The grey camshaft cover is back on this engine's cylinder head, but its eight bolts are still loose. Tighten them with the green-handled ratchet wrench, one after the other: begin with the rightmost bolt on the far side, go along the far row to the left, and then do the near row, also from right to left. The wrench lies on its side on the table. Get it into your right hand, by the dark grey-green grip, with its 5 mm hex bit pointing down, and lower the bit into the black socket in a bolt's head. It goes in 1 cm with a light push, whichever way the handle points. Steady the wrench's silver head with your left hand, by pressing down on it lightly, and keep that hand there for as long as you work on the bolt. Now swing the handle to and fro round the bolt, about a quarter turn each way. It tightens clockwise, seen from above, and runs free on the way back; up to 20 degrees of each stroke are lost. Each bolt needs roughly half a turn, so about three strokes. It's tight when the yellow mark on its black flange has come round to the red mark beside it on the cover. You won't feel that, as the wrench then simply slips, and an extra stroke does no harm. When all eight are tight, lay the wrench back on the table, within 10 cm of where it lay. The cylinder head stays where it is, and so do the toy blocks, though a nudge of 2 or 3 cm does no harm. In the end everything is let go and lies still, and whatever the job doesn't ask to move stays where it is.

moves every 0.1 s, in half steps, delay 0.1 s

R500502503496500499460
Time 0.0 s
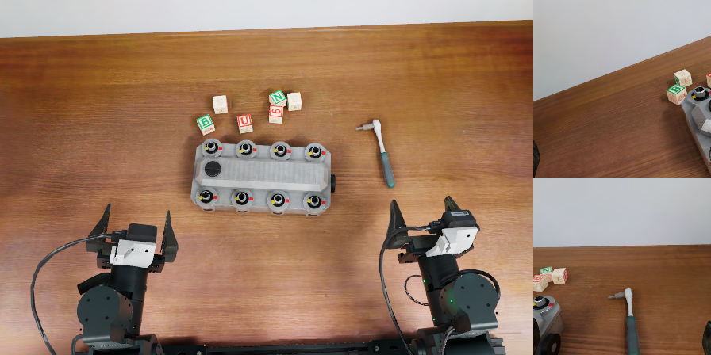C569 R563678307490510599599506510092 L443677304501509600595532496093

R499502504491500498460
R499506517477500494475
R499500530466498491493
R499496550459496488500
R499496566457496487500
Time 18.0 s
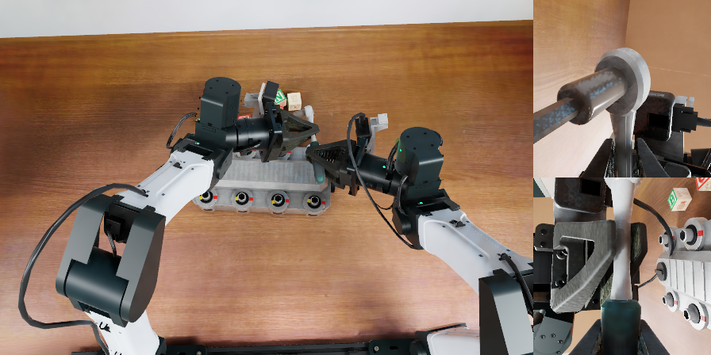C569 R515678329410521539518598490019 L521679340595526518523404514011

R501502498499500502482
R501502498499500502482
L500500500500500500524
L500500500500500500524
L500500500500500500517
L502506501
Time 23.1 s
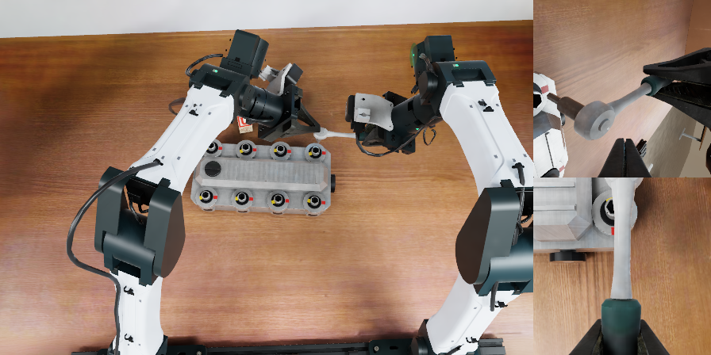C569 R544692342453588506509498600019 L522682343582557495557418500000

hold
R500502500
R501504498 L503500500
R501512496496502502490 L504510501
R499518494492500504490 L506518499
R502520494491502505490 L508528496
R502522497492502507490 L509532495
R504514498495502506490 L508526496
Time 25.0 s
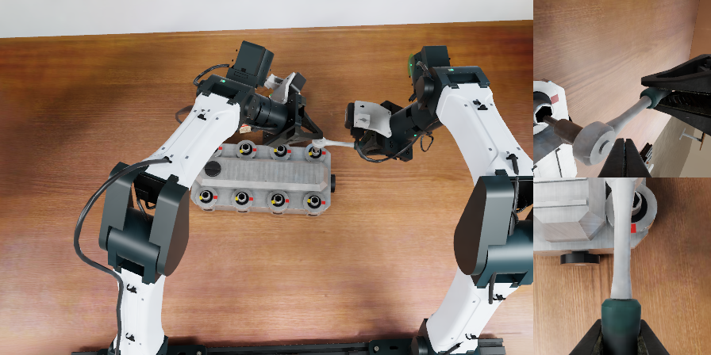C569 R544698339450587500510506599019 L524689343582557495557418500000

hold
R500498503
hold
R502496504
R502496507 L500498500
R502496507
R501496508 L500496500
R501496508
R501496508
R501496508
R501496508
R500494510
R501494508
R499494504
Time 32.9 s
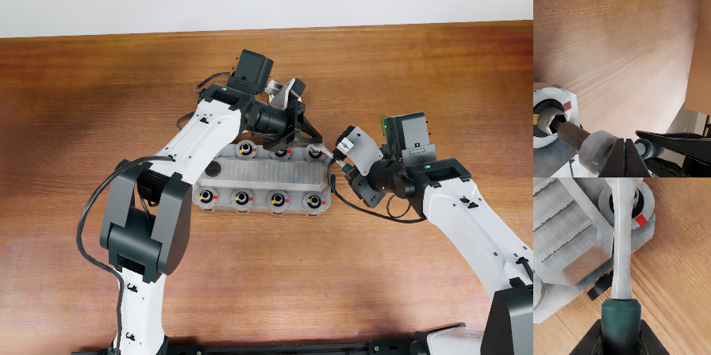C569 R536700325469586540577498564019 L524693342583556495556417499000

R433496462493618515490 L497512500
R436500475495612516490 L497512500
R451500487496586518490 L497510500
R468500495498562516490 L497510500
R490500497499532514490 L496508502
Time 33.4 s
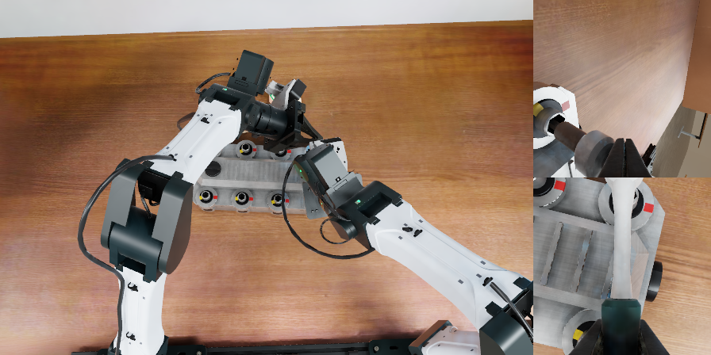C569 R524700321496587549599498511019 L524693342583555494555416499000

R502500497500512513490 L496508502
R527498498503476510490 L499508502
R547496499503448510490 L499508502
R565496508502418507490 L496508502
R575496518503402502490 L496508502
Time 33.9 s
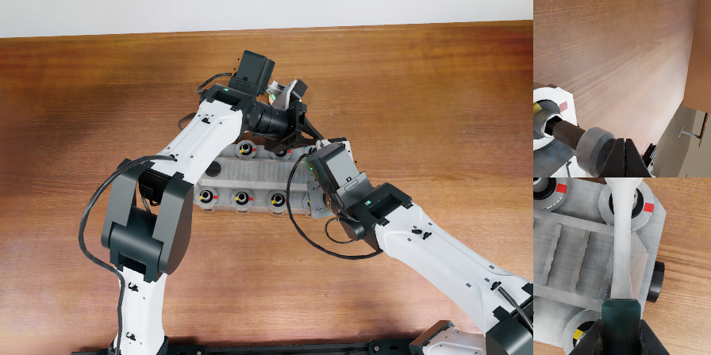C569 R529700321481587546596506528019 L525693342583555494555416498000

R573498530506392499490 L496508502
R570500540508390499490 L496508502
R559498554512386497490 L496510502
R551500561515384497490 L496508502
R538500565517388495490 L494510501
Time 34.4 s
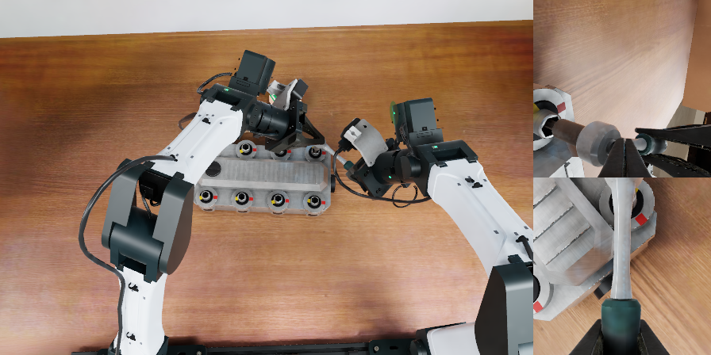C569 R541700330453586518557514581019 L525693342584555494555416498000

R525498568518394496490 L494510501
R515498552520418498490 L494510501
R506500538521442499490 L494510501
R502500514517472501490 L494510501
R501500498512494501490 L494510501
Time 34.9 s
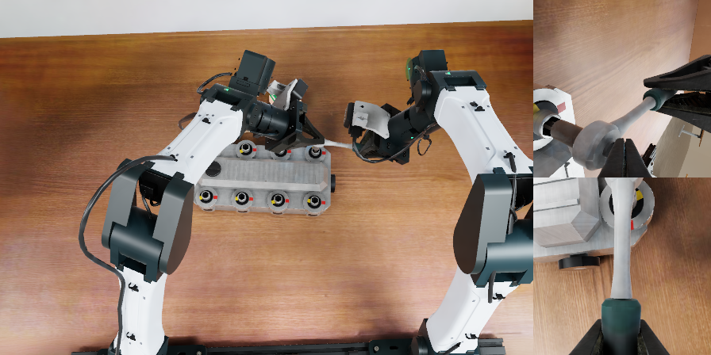C569 R544700340450586499514509599019 L525693342583555494555416498000

R497500472506530502490 L496508502
R495500448503558505490 L496508502
R482496432498588503490 L495508503
R473492425491606505490 L495508503
R460488425488616506490 L495508503
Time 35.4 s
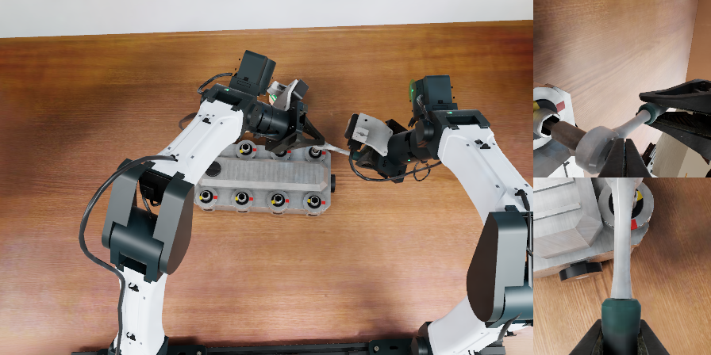C569 R542701332453585523544500590019 L525693342583555494555416498000

R452490429487622510490 L495508503
R439492439487624513490 L495508503
R432494447490624515490 L495508503
R433498462493618515490 L495506503
R436502475495612516490 L495506503
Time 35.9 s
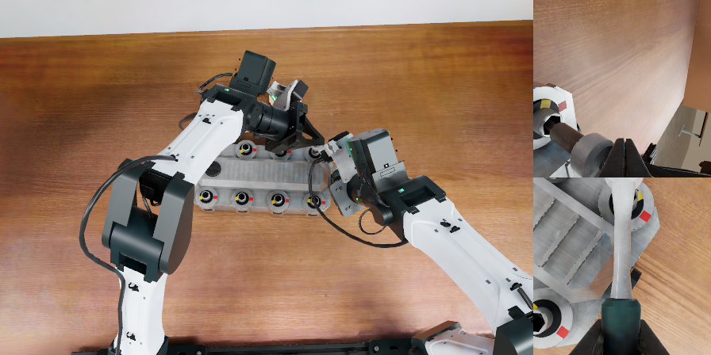C569 R530700322483587547592497539019 L525694342583555494555417499000

R451500487495586516490 L496506502
R468500495495562516490 L496506502
R484502498498540516490 L495506503
R494502498499524512490 L495506503
R498502499498516509490 L495506503
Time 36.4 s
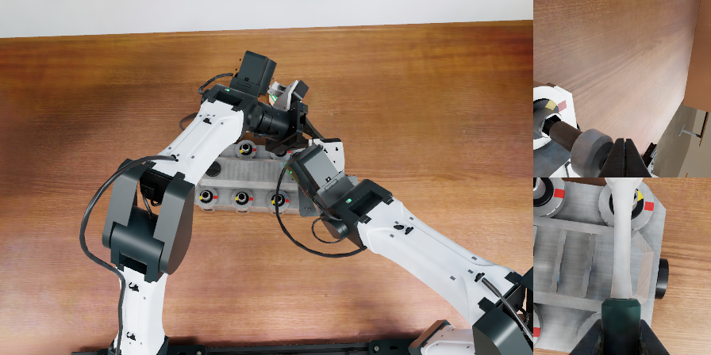C569 R523700321497587549600500506019 L525694341583555494555417499000

R501502498499512507490 L493506505
R500502497498508506490 L493506505
R501502498499508504490 L493506505
R501502496499506504490 L493506505
R502502497 L493506505
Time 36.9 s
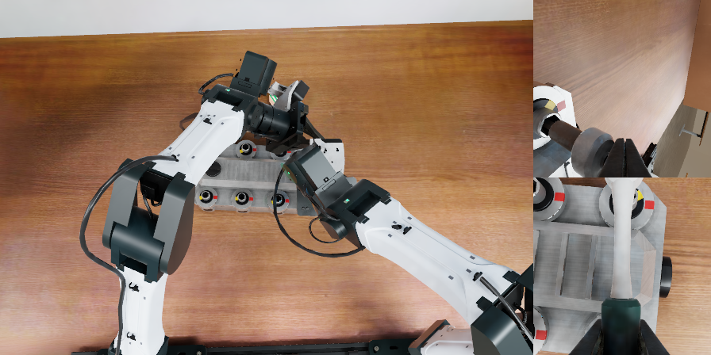C569 R523700321496587549600502503019 L525694341583555494555417498000

R502502497 L493506505
R502502497 L493506505
R502502497 L493506505
R502502497 L493506505
R504502498 L493506505
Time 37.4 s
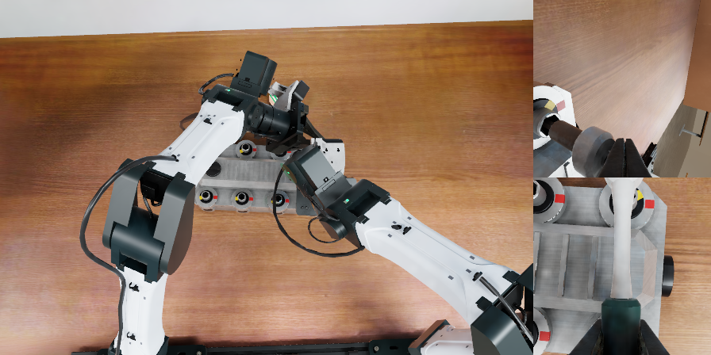C569 R523700321496587549600504501019 L525694341583555494555417498000

R502502497 L493506505
R504502498 L493506505
R504502498 L493506505
R502502497 L493506505
R502502497 L493506505
R502502497 L493506505
R504502498 L493506505
R502502497 L493506505
R502502497 L493506505
R502502497 L493506505
R507500498501494498490 L493506505
R510500497503488500490 L493506505
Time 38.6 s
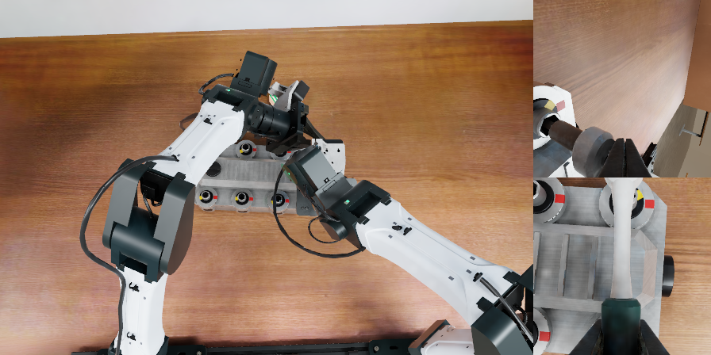C569 R523700320495586550600504503019 L525694341583555494555417498000

R530498501503460500490 L492506507
R549496503504436501490 L493506505
R563494514504412498490 L492506507
R571494523507398495490 L492506507
R570496537508390493490 L491506505
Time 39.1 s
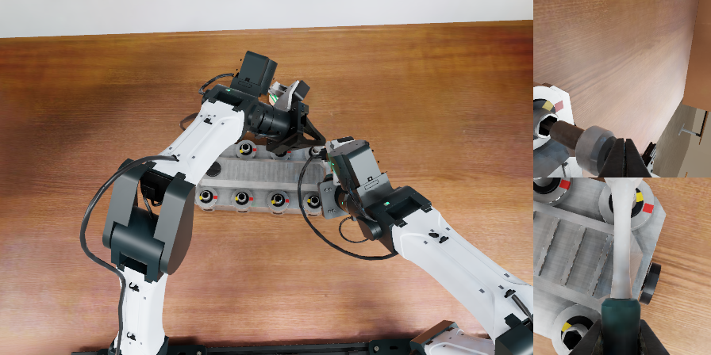C569 R531700322472585544592511538019 L525693341583555494555416498000

R567498548511386493490 L491506505
R557496560512382491490 L492508507499496504500
R551498568515380491490 L491506505
R537500573517382491490 L492508504
R526500574522386492490 L492508504
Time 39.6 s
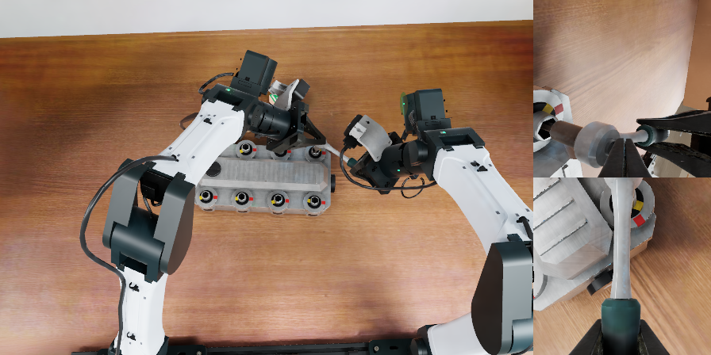C569 R542700332449585513548516586019 L525693342583555494555416497000

R514500560523410493490 L492508504
R507502546524432496490 L493506502
R501502524520462498490 L493508502
R500502510516484500490 L493508502
R495502483511520499490 L493508502
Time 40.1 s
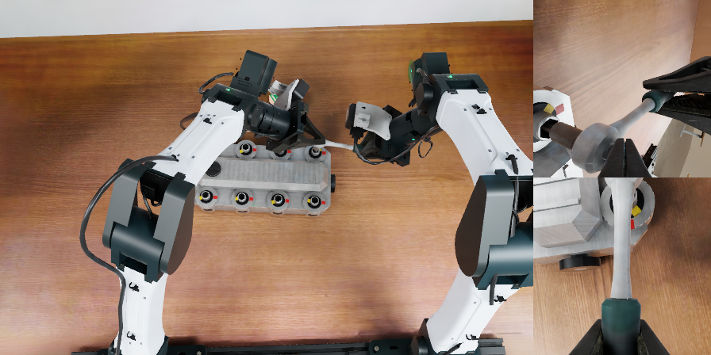C569 R544700339448585501518510598019 L525693342583555494555417498000

R491502460507548501490 L493508502
R482496442500578500490 L492506504
R473492438496596499490 L492508504
R460488438492606501490 L492506504
R452488442489612504490 L492506504
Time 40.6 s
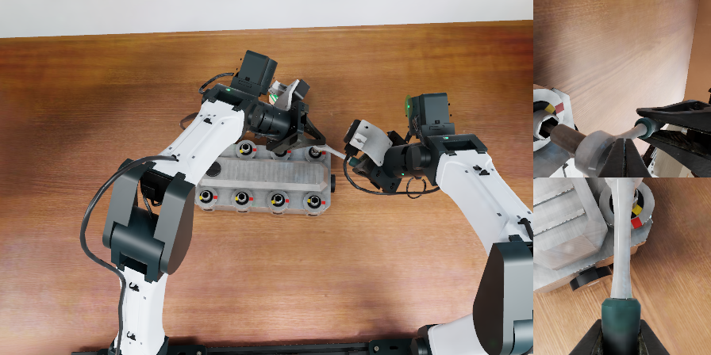C569 R539701328458584534564500577019 L525693342583555494555417498000

R440490450488614506490 L492506504
R431492458491616508490 L492506504
R431496471491612508490 L492506504
R432500482493606509490 L495504503
R450498496494582511490 L495504503
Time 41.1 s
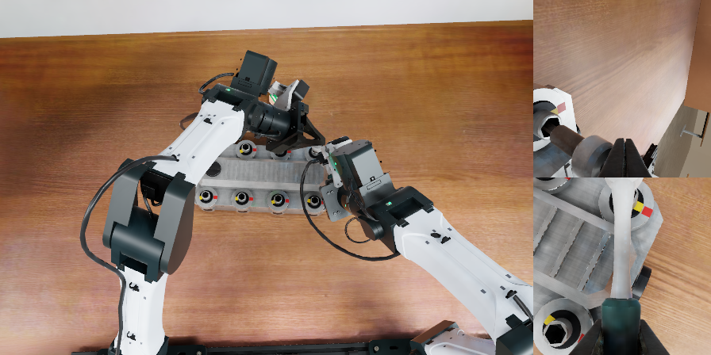C569 R528700321487586550597500526019 L525694342583556494556417498000

R465498503495560509490 L495504503
R486498504498530509490 L493494502
R498500503499508504490 L492484504
R519494505500476503490 L489452504
R538490507502452501490 L488422506
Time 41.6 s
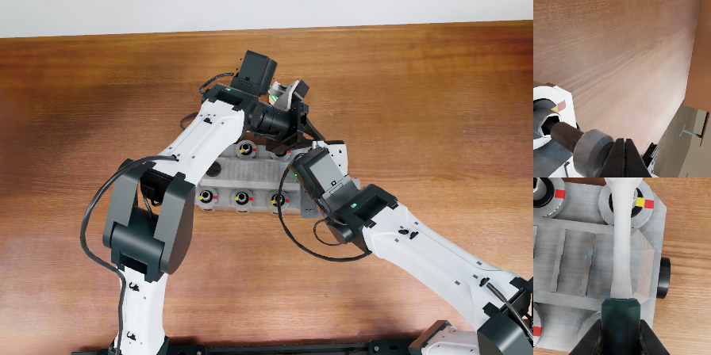C569 R524700320492586550600504509019 L525693341582557493557418501000

R554466512502430501490 L489392511507498498500
R559440519504416498490 L494364518515500491500
R559424529508408496490 L508356519519504482500
R555416541512404494490 L517360514522506479500
R515420568522392505490 L509386505519508476500
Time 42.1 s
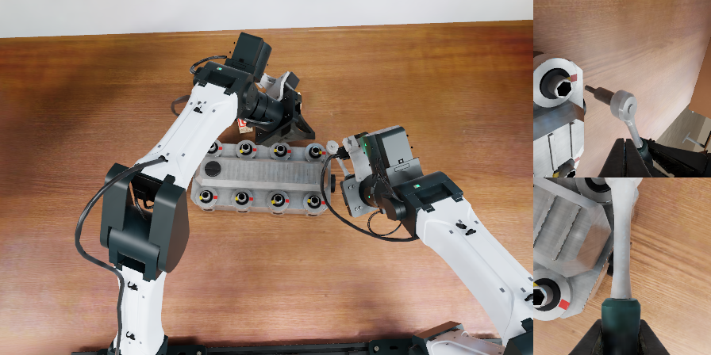C569 R543697319476592531589508545019 L520685342576565493565424508000

R483424589529384515490 L499404502517508478500
R458446586527382514490 L478412503516508477500
R437458583526382515490 L463410504517508475500
R412454589530388516490 L456408504520510475500
R400454592534396519490 L456406501522510472500
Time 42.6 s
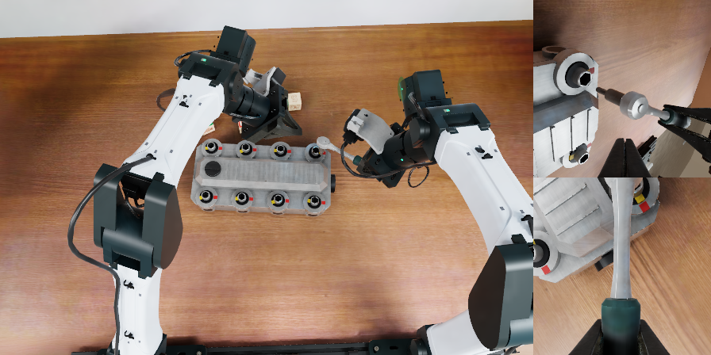C569 R541693331459591507546514588019 L510686343574566492567426511000

R404460577534420519490 L472412501525512471500
R410470556529442518490 L484420498524512470500
R434488535523464516490 L503440492519512472500
R452500528519478515490 L516458490518510474500
R463502524514484514490 L523456490518510474500
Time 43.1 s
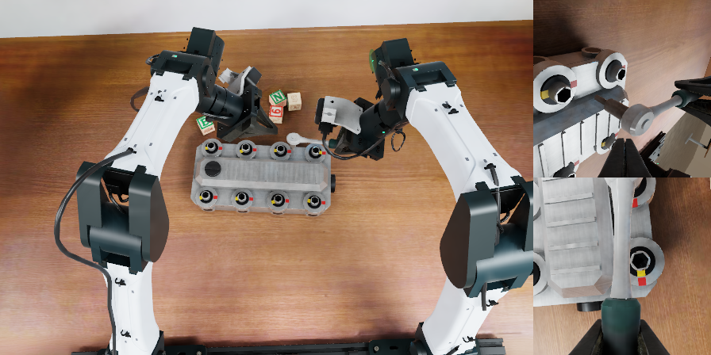C569 R531694339455589502516506599019 L502689344575565493566425507000

R468504515509486515490 L525444491515508474500
R467500512507488513490 L525426497517508472500
R468494515507490513490 L526420500517506472500
R468488515509490515490 L526418500518506474500
R468488515509490515490 L524418499515506474500
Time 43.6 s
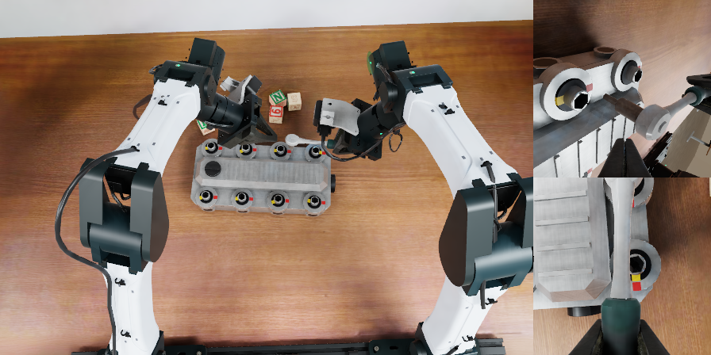C569 R531696339454589501514506599019 L502693343575565492566425507000

R468488515509490515490 L524416499515506474500
R468486515509490515490 L524414499515506474500
R473486512507492511490 L523418500516506477500
R480486510507494508490 L520428500515504478500
R487486513506496505490 L517448501511504483500
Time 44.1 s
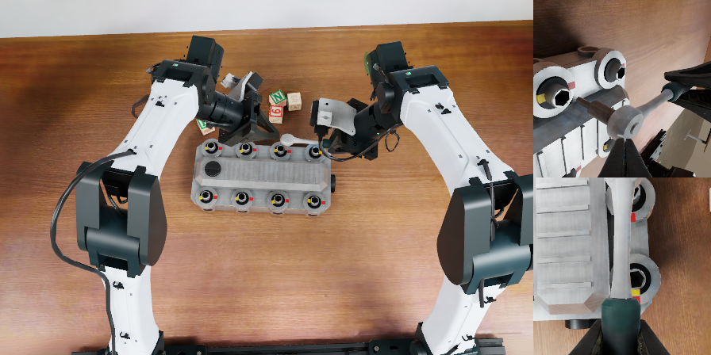C569 R528696340450587501510505599019 L504685343580560495560420501000

R493486512505498504490 L511472499503502490500
R497490510 L507492498
R500496503 L504498501
hold
hold
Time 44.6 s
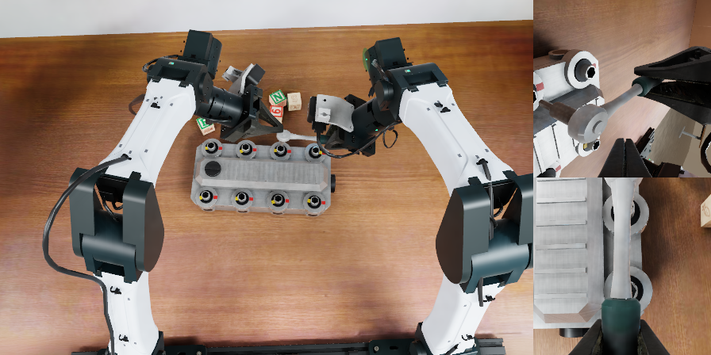C569 R527694341449586502509503599019 L505682343582556495557418500000

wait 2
L500504500
L500504500
L500504500
R502506501 L499510502
R502510501498500499490 L499516502
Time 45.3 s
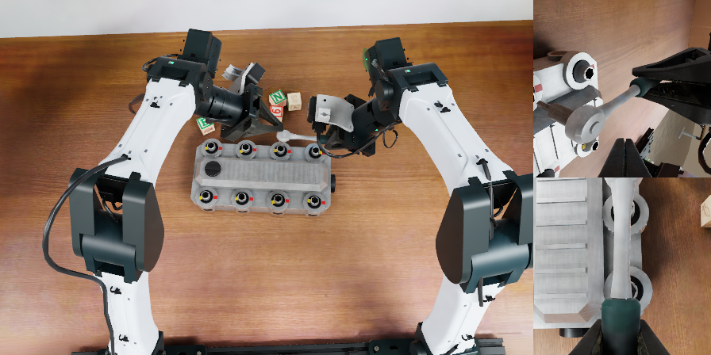C569 R527694341449586502509503599019 L505682343582556495556417500000

R502518501497500498490 L502528501
R500524500494500498490 L503540500
R500526500494500498490 L501554496493500502500
R500524500494500498490 L500566490489500504500
R502520501 L500566490489500504500
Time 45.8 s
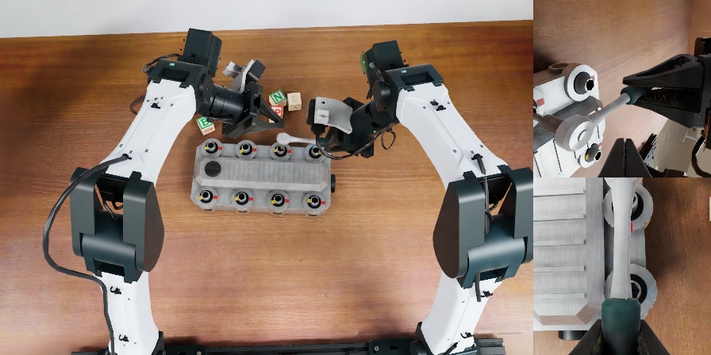C569 R527699341449586499510507599019 L505683346583555499555417496000

R502516501497500498490 L499566489488500503500
R500510500 L498560486486500504500
R501510498 L498554486486500504500
R501508498 L498550486486500504500
R501508498 L500548487486500504500
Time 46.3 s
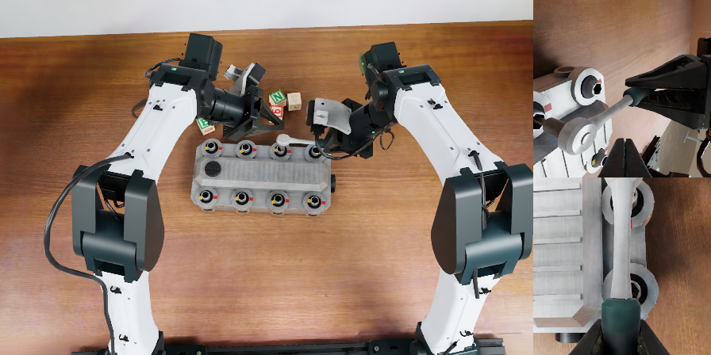C569 R527699341449586498510507599019 L505686345583556499555417496000

R501508498 L498548486486500504500
R501508498 L498548486486500504500
R501508498 L499540489489500504500
R501506498 L499524494495500503500
R501506498 L501508498
R501506498
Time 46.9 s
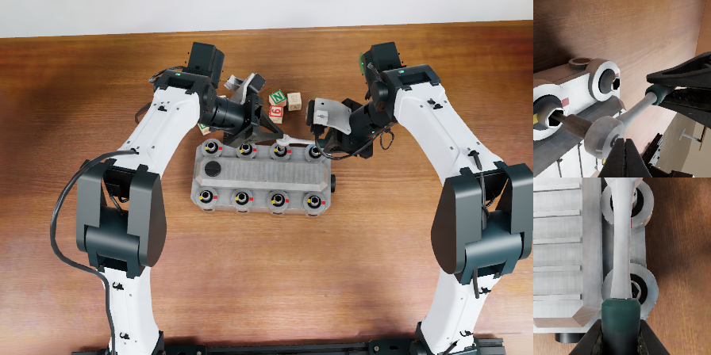C569 R527699341449586498510508599019 L505691344582557496557418501000

R501506498
R501506498
R501504498
R501504498
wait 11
L500502500
L500506500
L501514498
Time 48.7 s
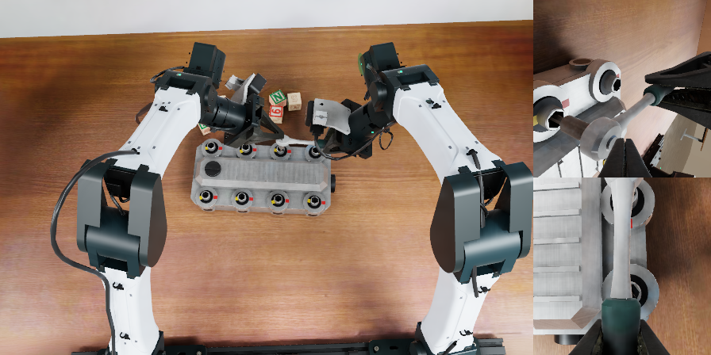C569 R526700341449586498509508599019 L505692344582557496557418500000

L502520497
R501500493500508500490 L501518496
R501500488502514501490 L501516496
R499498466500540503490 L501514496
R494494447501566506490 L498514496
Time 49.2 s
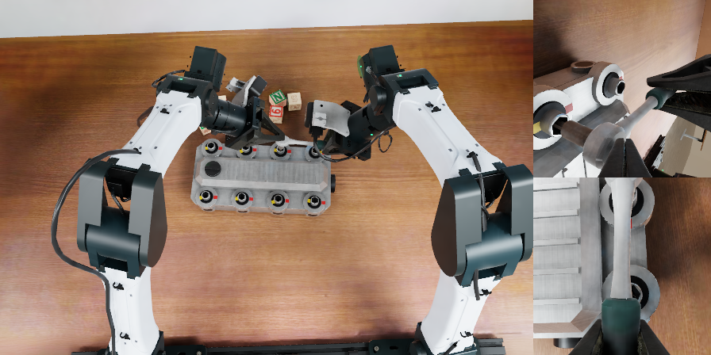C569 R526701340448586503514505599019 L506693344583556496556417499000

R482490432498590503490 L497514498
R470488425492606504490 L496514499
R457488428489616504490 L496514499
R448488431488620509490 L496512499
R438490443490620510490 L496512499
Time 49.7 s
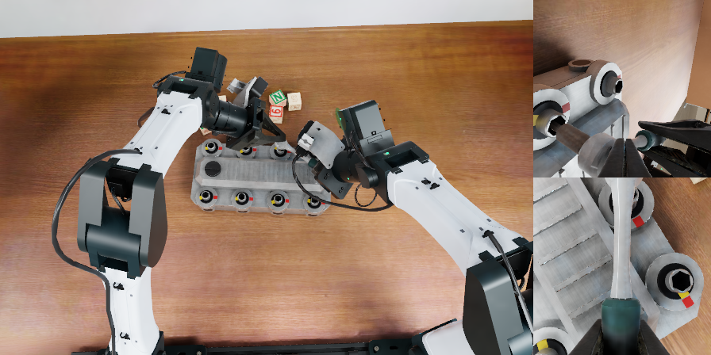C569 R520700328465587536568497573019 L506693343583555496555417500000

R432494451492620514490 L494512501
R432496467493614515490 L496510499
R432496482495608516490 L497510500
R448494495496582518490 L496508502
R464496500496560518490 L496508502
